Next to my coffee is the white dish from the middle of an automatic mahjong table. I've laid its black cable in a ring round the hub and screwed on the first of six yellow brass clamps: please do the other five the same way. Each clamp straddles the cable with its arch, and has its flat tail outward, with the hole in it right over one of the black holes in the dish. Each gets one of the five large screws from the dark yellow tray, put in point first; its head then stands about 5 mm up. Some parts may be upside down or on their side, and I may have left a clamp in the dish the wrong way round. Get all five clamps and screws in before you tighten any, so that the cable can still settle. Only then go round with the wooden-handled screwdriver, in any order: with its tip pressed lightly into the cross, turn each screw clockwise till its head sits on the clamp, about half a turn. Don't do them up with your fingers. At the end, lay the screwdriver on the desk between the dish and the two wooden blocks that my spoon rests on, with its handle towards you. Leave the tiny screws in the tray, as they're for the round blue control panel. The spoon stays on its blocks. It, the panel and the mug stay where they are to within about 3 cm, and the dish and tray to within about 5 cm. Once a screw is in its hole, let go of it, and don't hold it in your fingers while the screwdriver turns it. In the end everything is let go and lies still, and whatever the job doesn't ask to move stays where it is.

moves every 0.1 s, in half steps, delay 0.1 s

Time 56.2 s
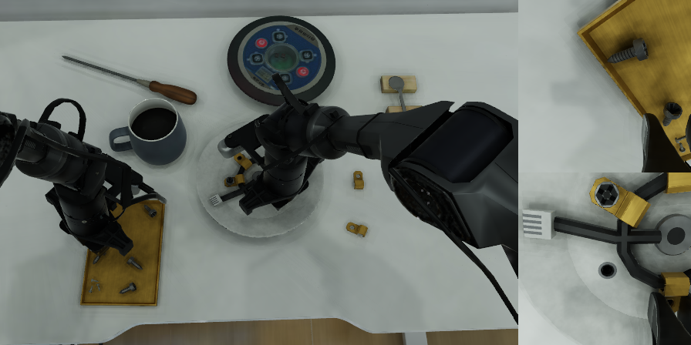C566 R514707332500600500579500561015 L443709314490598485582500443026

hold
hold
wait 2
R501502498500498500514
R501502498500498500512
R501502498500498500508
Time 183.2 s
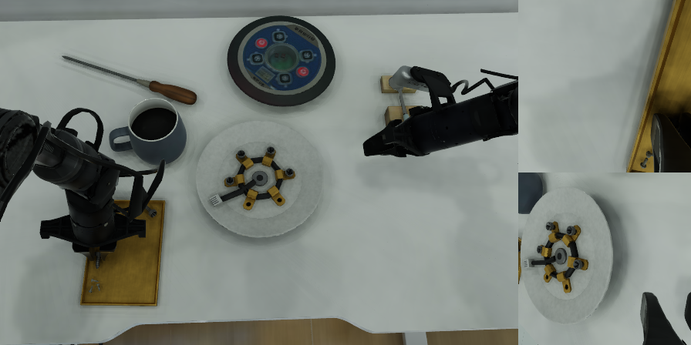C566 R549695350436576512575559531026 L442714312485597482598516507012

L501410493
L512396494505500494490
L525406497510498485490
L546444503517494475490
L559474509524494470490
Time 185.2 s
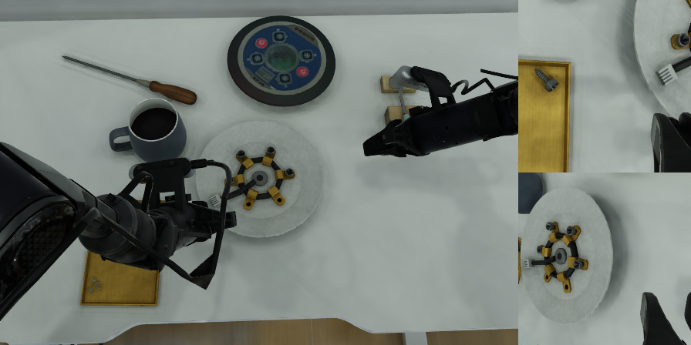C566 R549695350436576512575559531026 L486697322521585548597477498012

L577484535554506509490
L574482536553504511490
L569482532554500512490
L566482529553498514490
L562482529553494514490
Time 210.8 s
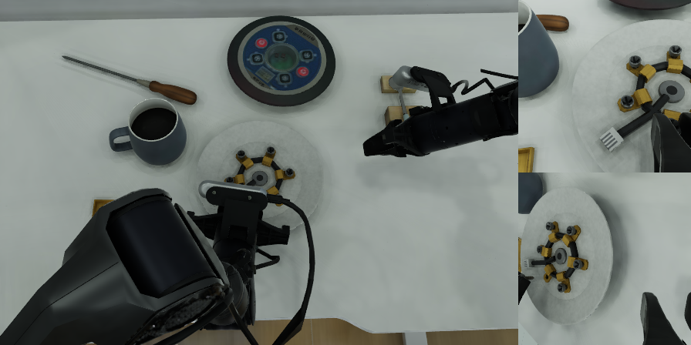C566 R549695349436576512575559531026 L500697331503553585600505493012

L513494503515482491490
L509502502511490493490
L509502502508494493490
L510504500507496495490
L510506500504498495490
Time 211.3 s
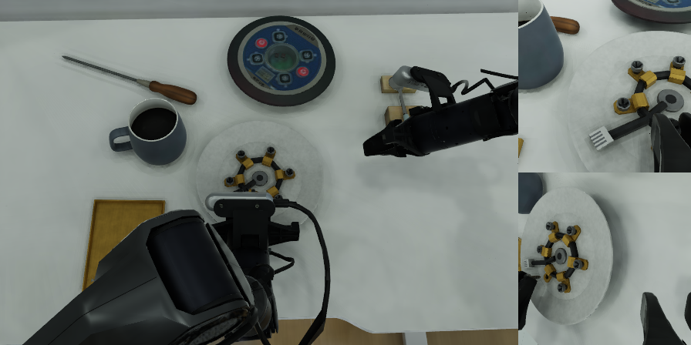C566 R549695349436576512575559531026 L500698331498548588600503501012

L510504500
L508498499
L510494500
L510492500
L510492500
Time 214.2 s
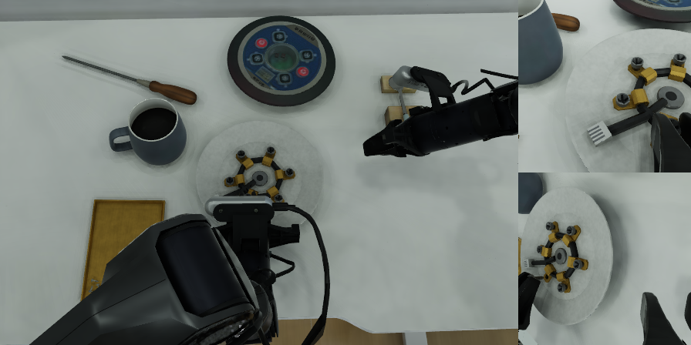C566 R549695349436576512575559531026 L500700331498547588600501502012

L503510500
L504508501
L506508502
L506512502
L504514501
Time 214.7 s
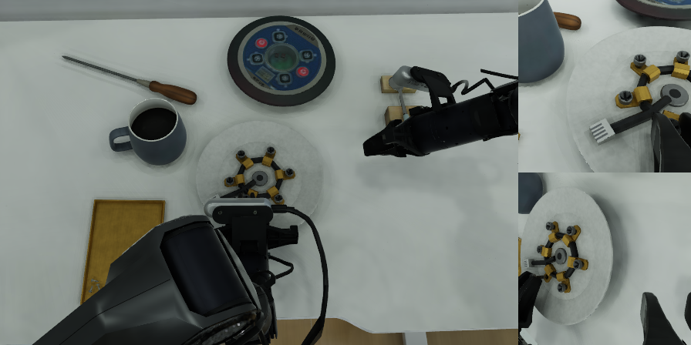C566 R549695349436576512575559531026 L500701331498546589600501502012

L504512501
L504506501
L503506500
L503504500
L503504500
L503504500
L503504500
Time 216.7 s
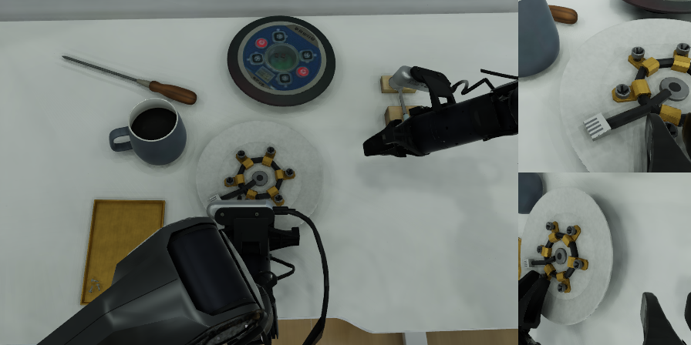C566 R549695349436576512575559531026 L501703331498547588600501502021

hold
R498456496503498500500 L498466499
R498412493504494498500 L497434500
R490404487509480495500 L483416505498504493500
R482418478513468493500 L471414510494506485500
R478442470519458489500 L456438516488508473500
R475450470522456489500 L444460522483508464500
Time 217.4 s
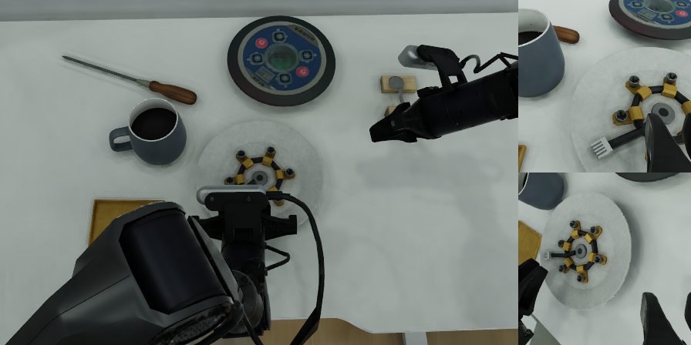C566 R549680348437577510572553545026 L497690332503549587600494500021

R475454470522454489505 L443474524480506458500
R477456471522454489505 L447478522478504457500
R477456471523454487500 L448478520479500455500
R477456474524454489500 L449478519479498455500
R476454479526456487500 L447478519481496457500
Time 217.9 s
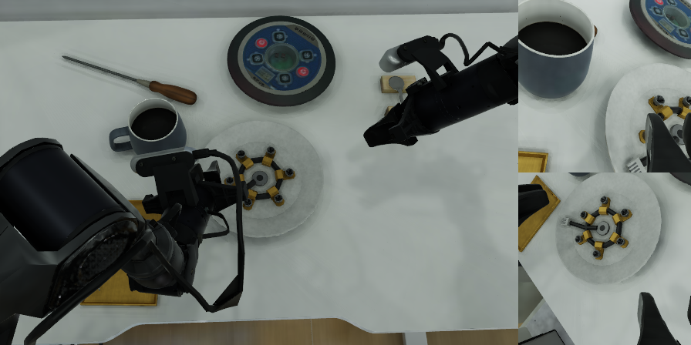C566 R545672343441581503558539572030 L484686338519558579593464504021

R478454480526456487500 L447478519480496458500
R479454481526456487505 L440476521480494458500
R480452484527454488505 L436474523477494459500
R478452485527456488500 L431474522479494463500
R478454485527456488500 L429474522478496467500
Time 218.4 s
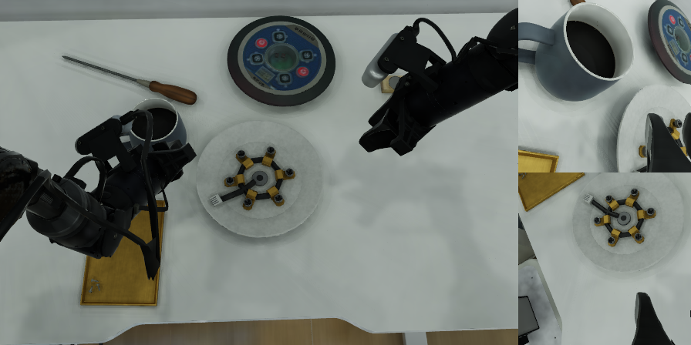C566 R541664339447585500536522591035 L470683344532563571577440519021

R485466490519468492500 L452478518486498479500
R486466492519470492500 L451476523489500488500
R483462489520468491500 L446474529489500494500
R485466493519472492500 L452476525491500498500
R483466492519472492500 L447482535489494504500
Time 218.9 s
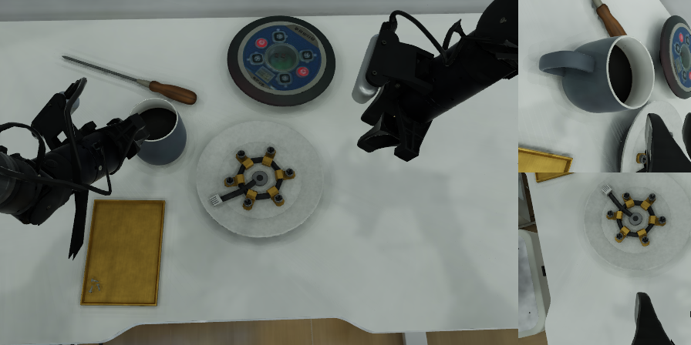C566 R538658336452588499518511598035 L459680348537566566570434528021

R485468493519472492500 L444488545488490511500
R485466493519472492500 L441488552487488513500
R483462492522468492505 L444498560486480517500
R482458491523464490505 L451508568483474522500
R485464493519472492500 L465514551485478519500
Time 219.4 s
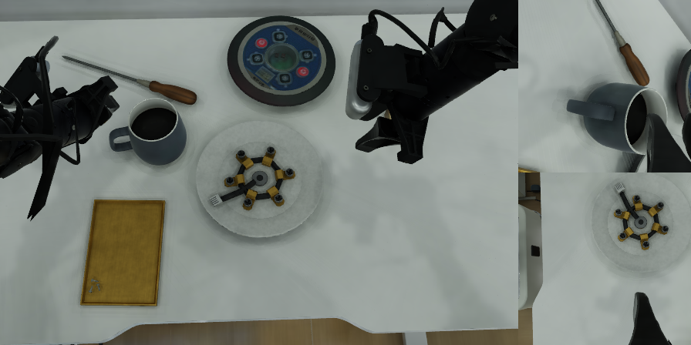C566 R536653334457591500499499600038 L448678359525574563570441540021

R483462492520470491500 L479522549487476520500
R482458488524466489500 L486528556487474523500
R478452485528460487500 L489532565485466522500
R478450485528458487500 L491532567485460519500
R480450487528458487505 L490532564484454513500
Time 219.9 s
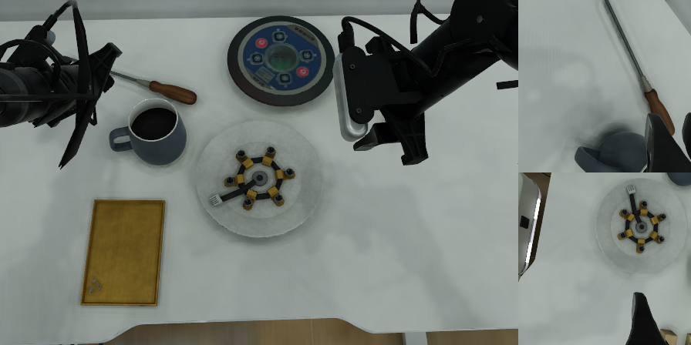C566 R533646331464593504475486596039 L443684372502581558568456559021

R480450487528460487505 L490532561482454506500
R478450485530460488500 L492532558480456497500
R478450485530460488500 L495532555477458490500
R477448487530458488500 L497536552478464483500
R479450488528462487500 L500538546482470478500
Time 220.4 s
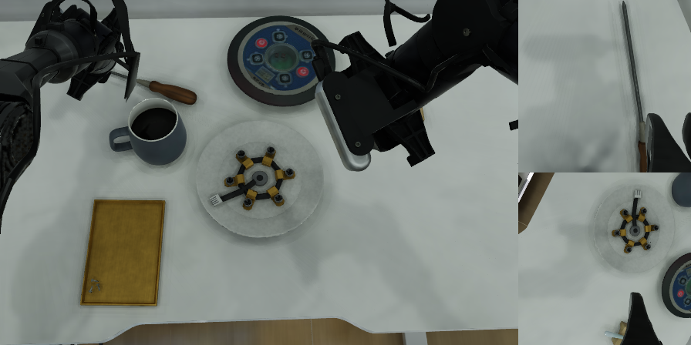C566 R529638327471595511447474581044 L441691387484587546545465582021

R483460492522472492500 L499528527486482482500
R485464493519476492505 L494532511490490490500
R485466493519476492505 L495530503494496495500
R485464493519476492500 L498530503
R488468496517482495500 L499524502
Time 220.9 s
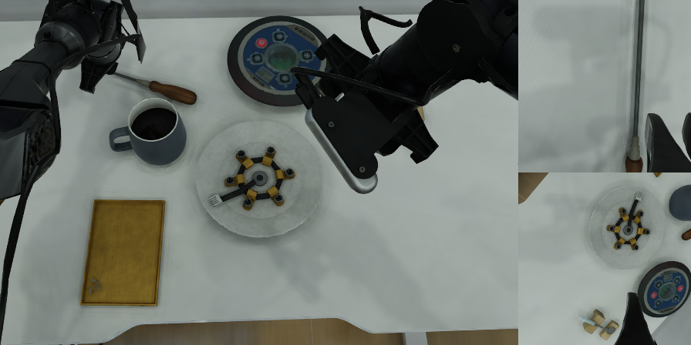C566 R526632324475595517429470564048 L440700392488592538531467589021

R490470497515484497500 L500512500
R488472498515486497500
R487472497515484497500 L500494503
R487472497512484497500 L500492503
R488472496512484497500 L500494503
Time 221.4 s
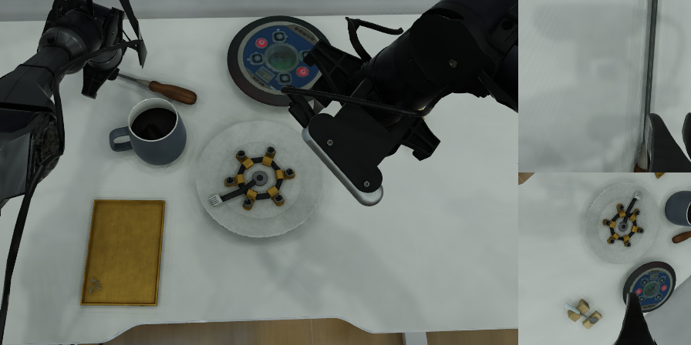C566 R524628323477595522422468554048 L440702391488592537531468590021

R490474497512488497500 L500494503
R492478501511492499500 L500494503
R493482502507496501500 L500494503
R495484503506498502500 L500496503
R493486502 L500496500
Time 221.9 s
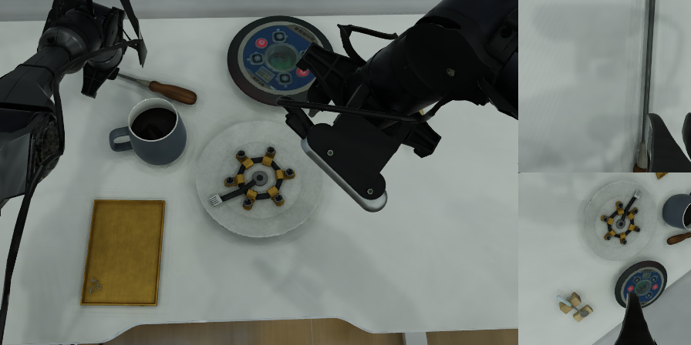C566 R524627322478594524418468548048 L440701392488592537532468589021

R493486502
R493486502
R495488503
R496492505
R498496503
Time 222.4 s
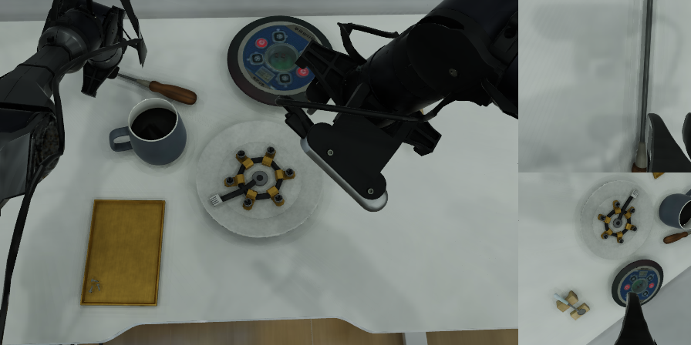C566 R523625322477594525418467547048 L440701392488592538532468589021

hold
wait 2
L502520504
L504536508
L503540510500502500500
L501544508
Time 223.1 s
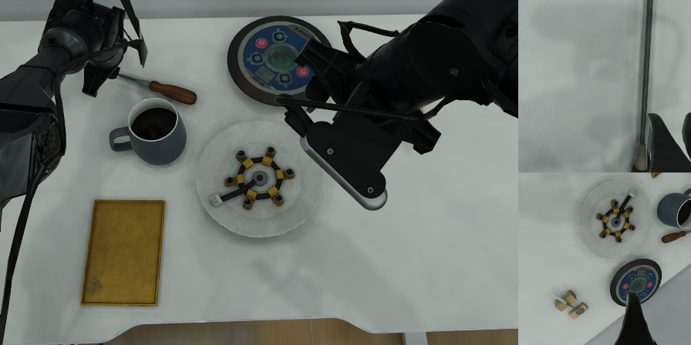C566 R523625323476594526418467547048 L441704392488592538532468589021

L501542508
L501536508
L501528506
L499524504
L499524507
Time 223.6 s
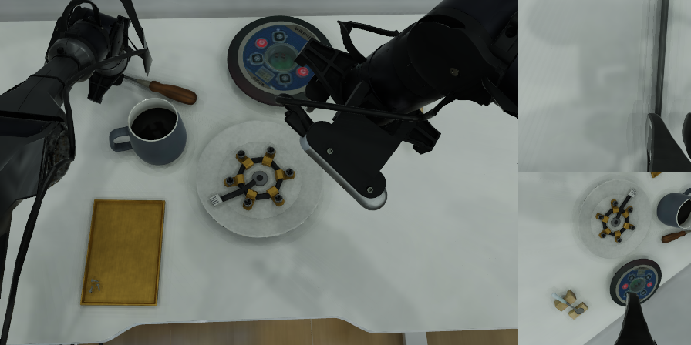C566 R523625323476594526418466547048 L441709394488592538532468589021

L498524506
L498526503
L497526500
L497522500
L498518499
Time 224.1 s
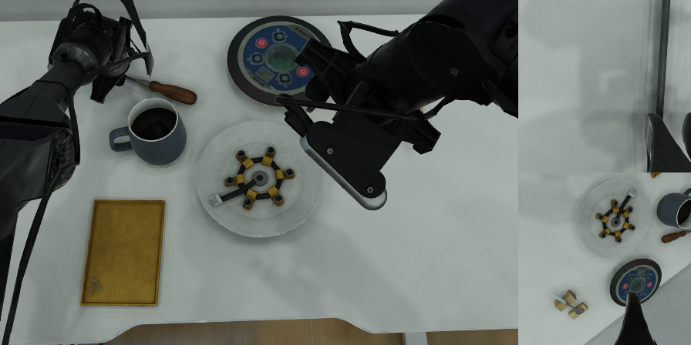C566 R523625323476594526418466547048 L441712395489592539533467589021

L498514496
L498512496
L498510496
L498510496
L498510496
L498508499
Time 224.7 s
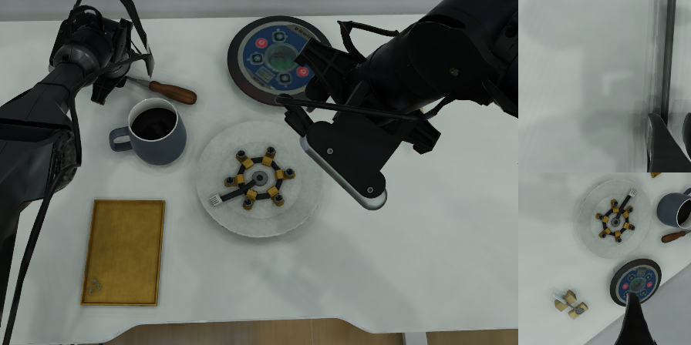C566 R523625323476594526418466547048 L441713395489592538533467589021

hold
hold
hold
hold
L500502500500502500494
L500504500500502500494
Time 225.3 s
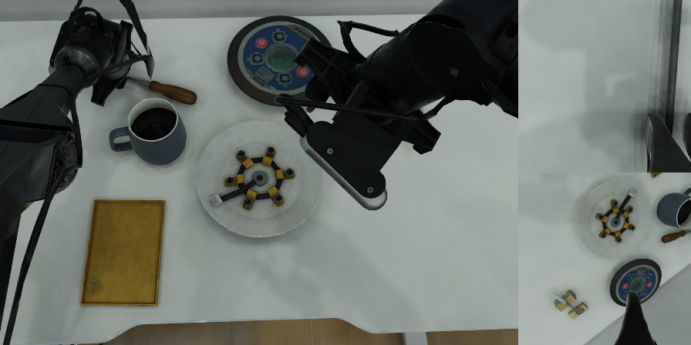C566 R523625323476594526418466547048 L441713395488592538533468589018

L499504502500500500491
L500506503500500500494
L502504501500500500488
L500502500500500500490
L500502500500500500495
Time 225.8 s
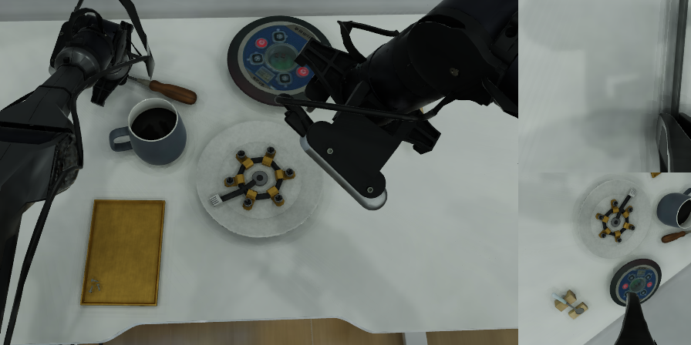C566 R523625323476594526418466547048 L441714395488592538533468589005

L500502500500500500495
L501502498500500500495
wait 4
L501462498
L500424497
L502392497
L505368504504502498495
L518362496502504491495
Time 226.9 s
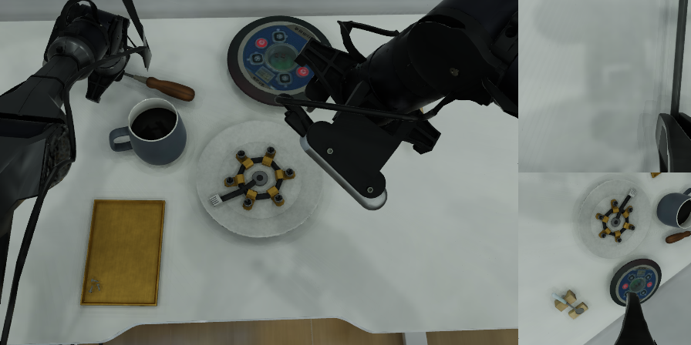C566 R523625323476594526418466547048 L440703393488593536533470589005

L529370482498506486495
L548380462493508479495
L563384450491510473495
L580394438491514467495
L592400432491518463495
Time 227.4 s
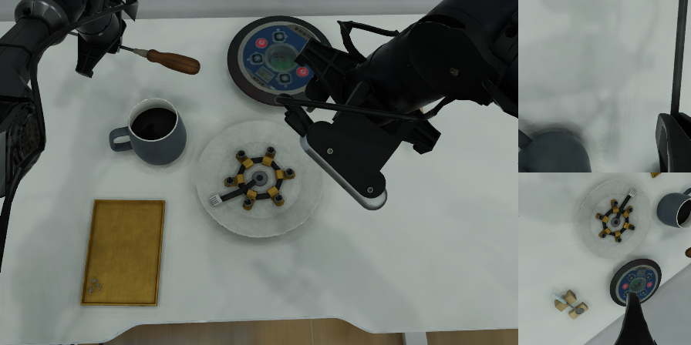C566 R523625323476594526418466547048 L449681386504595531532469590005

L592418435493518464495
L587430442495516465495
L578440447495514468495
L576448446494514469495
L576450446494516469495
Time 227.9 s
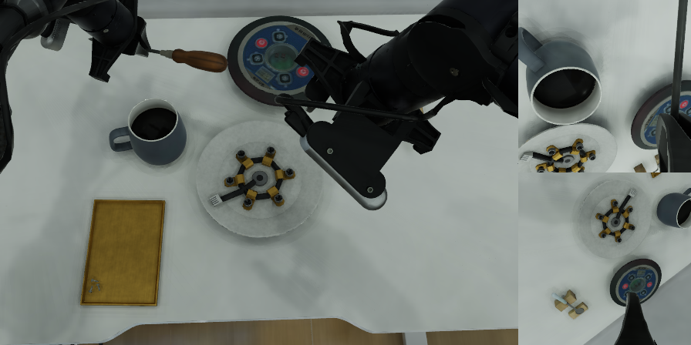C566 R523625323476594526418466547048 L464670374528593524532467589005

L574454449494514469495
L575458447495514468495
L579462445493514467495
L573466450494514469495
L575470447492512468495
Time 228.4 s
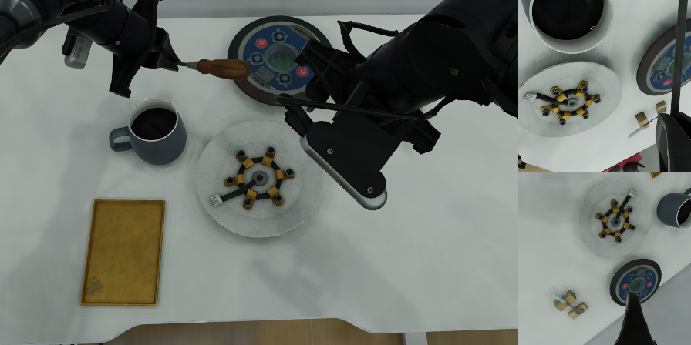C566 R523625323476594526418466547048 L477665364548586516531466589005

L578474444491512467495
L571476449491512470495
L572480448489512468495
L576484443488510467495
L571486446490510471495
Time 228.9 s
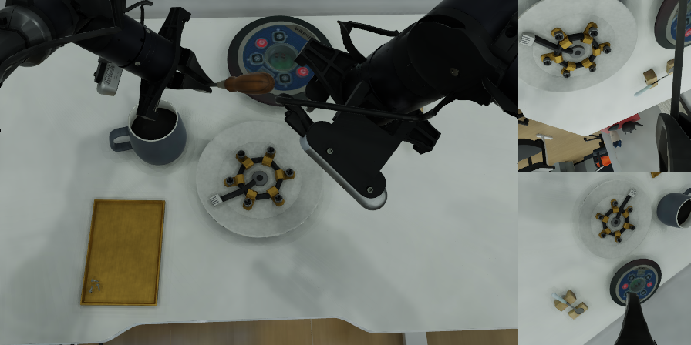C566 R523625323476594526418466547048 L489665354565576506528468591005

L572492445488508470495
L575496444486508469495
L571500446485508470495
L568508447484508472495
L561512449484506475495
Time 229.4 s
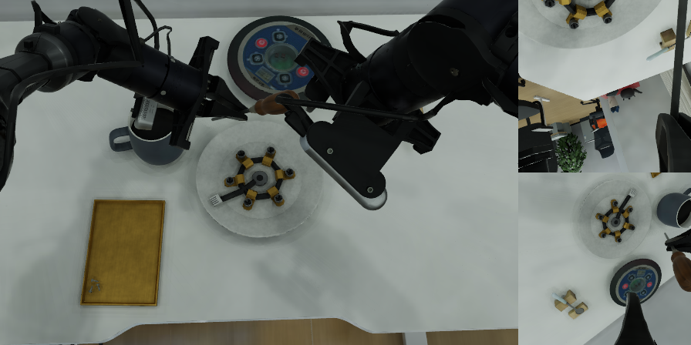C566 R523625323476594526418466547048 L501667344577563498525472593005

L554512454486504479495
L548508462488504483495
L540504468490504484495
L531500476493504487495
L525500479494504488495
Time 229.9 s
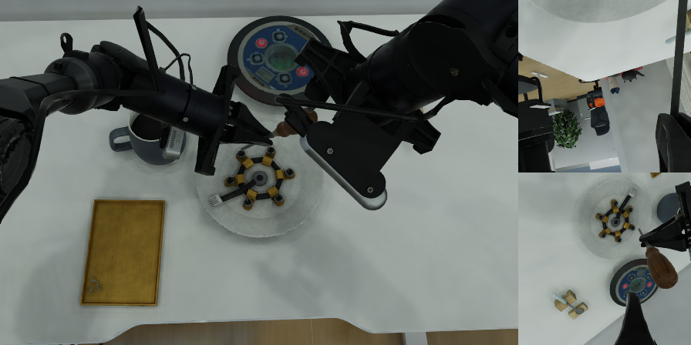C566 R523625323476594526418466547048 L509671338583556493523477595005

L522500482495506491495
L522502482495506491495
L523502480495506491495
L523500480497504490495
L523500480497504490495
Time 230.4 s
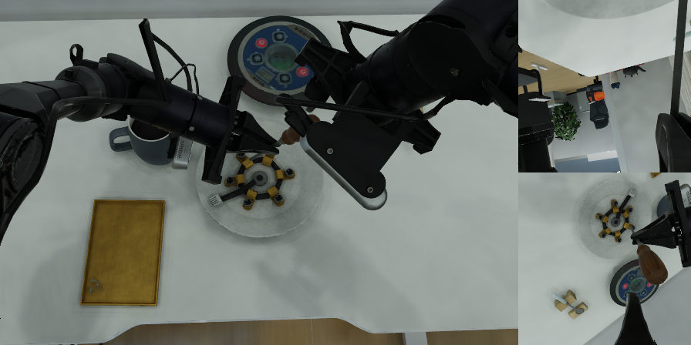C566 R523625323476594526418466547048 L510673336584553492522479595005

L519498482496504492495
L516494487498504493495
L513492490497504495495
L513490490499504494495
L513490490499504494495
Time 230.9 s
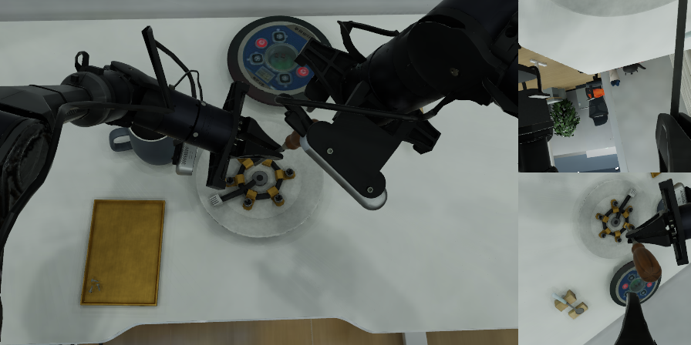C566 R523625323476594526418466547048 L512674335585552492522480595005

L512490492499504494495
L509490492498504496495
L505494494
L502496497
hold
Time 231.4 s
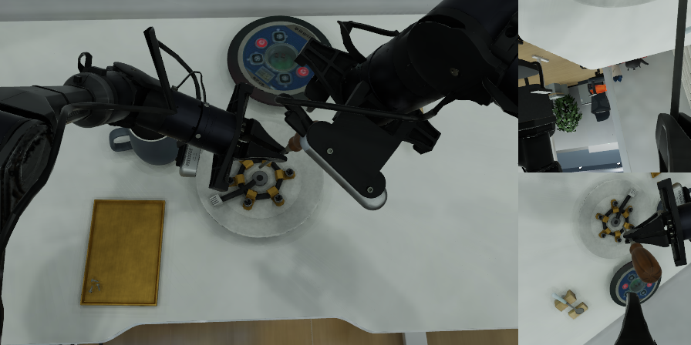C566 R523625323476594526418466547048 L513673334586550490523480595005

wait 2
R493528509
R485554519
R486556517
R489570514494500498494
R490570513494500498494
